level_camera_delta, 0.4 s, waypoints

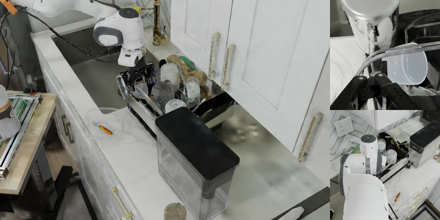R -94 997 1217, 8 100 4, 89 -9 44, 54. Camera 1106, 1 68 73, 100 -1 0

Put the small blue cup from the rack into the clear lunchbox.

R501463499500500501460
